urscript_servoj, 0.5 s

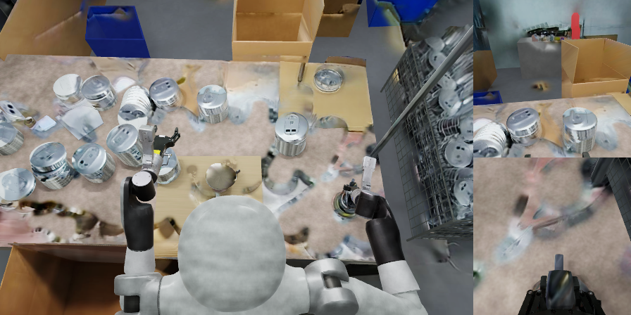R joints -25 53 15 -105 83 46 -36, 384 -483 78, 51 -18 -84, -33 -94 0, 32. L joints -12 15 1 -115 -16 52 -3, 563 223 312, 94 -16 -29, -17 -98 -1, 69. Camera -34 -21 1328, 42 0 -91, -5 -100 -2
servoj([-0.4332, 0.9211, 0.2639, -1.8362, 1.4480, 0.8006, -0.6303]) # right
rq_move(137) # right
servoj([-0.2136, 0.2575, 0.0192, -2.0135, -0.2878, 0.9108, -0.0546]) # left
rq_move(0) # left

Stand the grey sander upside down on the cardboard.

servoj([-0.4601, 0.9422, 0.3351, -1.8901, 1.5330, 0.8444, -0.6885]) # right
rq_move(255) # right
